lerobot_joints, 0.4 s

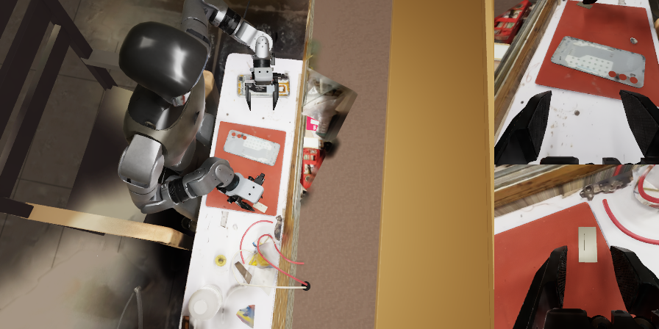R joints -3 -12 30 -31 54 44 -72, 237 -89 28, 68 -14 -72, -19 -98 0, 38. L joints 25 67 3 -9 -34 -13 -57, 164 172 74, 29 -79 -53, -94 -35 1, 62. Camera 268 -267 1024, -9 26 -96, 94 33 0
{"right_j1.pos": -3.4, "right_j2.pos": -11.9, "right_j3.pos": 29.6, "right_j4.pos": -31.4, "right_j5.pos": 54.4, "right_j6.pos": 43.6, "right_j7.pos": -72.2, "right_grip.pos": 46, "left_j1.pos": 24.9, "left_j2.pos": 67.1, "left_j3.pos": 2.8, "left_j4.pos": -9.4, "left_j5.pos": -33.8, "left_j6.pos": -12.6, "left_j7.pos": -57.2, "left_grip.pos": 76}

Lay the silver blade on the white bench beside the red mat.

{"right_j1.pos": -2.8, "right_j2.pos": -12.4, "right_j3.pos": 30.8, "right_j4.pos": -28.3, "right_j5.pos": 51.5, "right_j6.pos": 40.4, "right_j7.pos": -68.8, "right_grip.pos": 45, "left_j1.pos": 24.9, "left_j2.pos": 67.1, "left_j3.pos": 2.8, "left_j4.pos": -9.4, "left_j5.pos": -33.8, "left_j6.pos": -12.6, "left_j7.pos": -57.2, "left_grip.pos": 77}
